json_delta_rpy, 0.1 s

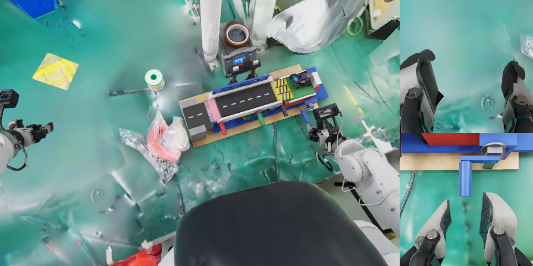R 331 -422 93, 70 5 -71, 7 -100 -1, 32. L 488 421 283, 49 -9 -87, -17 -99 1, 66. Camera 193 25 1044, 21 -5 -98, -25 -97 0

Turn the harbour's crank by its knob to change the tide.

{"right": {"position": {"x": 5.0, "y": 0.6, "z": -5.0}, "grip": 0.26}}
